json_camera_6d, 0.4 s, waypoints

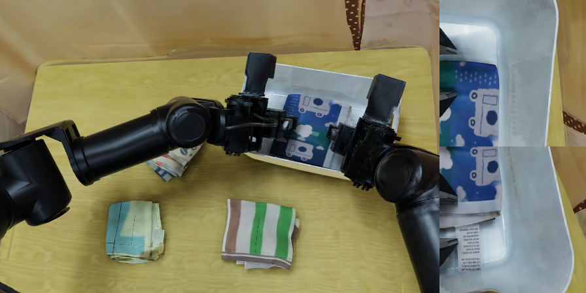R 263 -22 818, 12 -17 98, 94 32 -6, 43. L 135 -58 857, 50 -10 86, 86 20 -48, 43. Camera 860, -20 -27 -94
{"right": {"position": [0.263, -0.022, 0.818], "rotation": [0.306, -0.931, -0.201, 0.944, 0.324, -0.064], "gripper": 0.043}, "left": {"position": [0.135, -0.058, 0.857], "rotation": [0.122, -0.976, -0.181, 0.855, 0.196, -0.479], "gripper": 0.043}}

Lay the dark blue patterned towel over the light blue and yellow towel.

{"right": {"position": [0.264, -0.021, 0.819], "rotation": [0.310, -0.930, -0.198, 0.943, 0.327, -0.062], "gripper": 0.000}, "left": {"position": [0.135, -0.059, 0.857], "rotation": [0.120, -0.976, -0.183, 0.855, 0.196, -0.481], "gripper": 0.000}}
